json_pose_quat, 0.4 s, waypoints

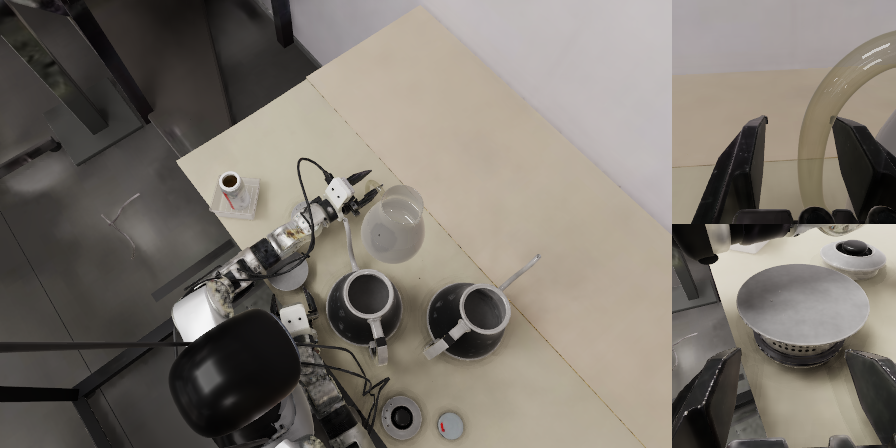R 141 132 31, 32 89 -32, 94 -34 0, 59. L 422 217 105, 100 0 2, 0 -100 -6, 34. Camera 102 -88 996, 21 29 -94, 81 -59 0
{"right": {"position": [0.141, 0.132, 0.031], "rotation": [0.334, -0.667, -0.466, -0.475], "gripper": 0.059}, "left": {"position": [0.422, 0.217, 0.105], "rotation": [0.020, -0.700, 0.023, -0.714], "gripper": 0.034}}

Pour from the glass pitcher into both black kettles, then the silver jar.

{"right": {"position": [0.140, 0.132, 0.031], "rotation": [0.334, -0.666, -0.467, -0.476], "gripper": 0.060}, "left": {"position": [0.435, 0.212, 0.104], "rotation": [0.015, -0.700, 0.030, -0.713]}}
